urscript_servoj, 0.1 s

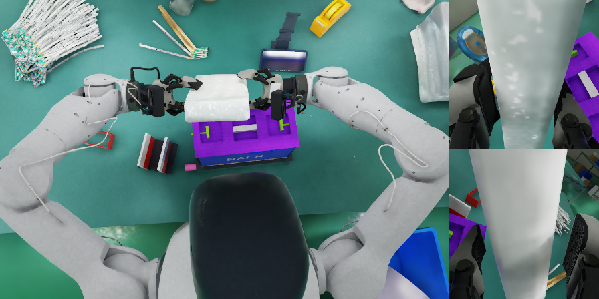R joints -144 54 120 -90 -33 -14 -62, 449 -38 362, 3 100 0, 85 -3 53, 74. L joints 142 51 -121 -89 38 -16 69, 430 65 395, -4 -100 -1, -85 4 -53, 44. Camera 147 17 1279, 16 -1 -99, -6 -100 0
servoj([-2.5067, 0.9458, 2.0998, -1.5628, -0.5828, -0.2393, -1.0802]) # right
rq_move(99) # right
servoj([2.4819, 0.8865, -2.1121, -1.5552, 0.6715, -0.2797, 1.2023]) # left
rq_move(163) # left

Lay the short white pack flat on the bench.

servoj([-2.5161, 0.9525, 2.1073, -1.5618, -0.5749, -0.2312, -1.0793]) # right
rq_move(186) # right
rq_move(202) # left
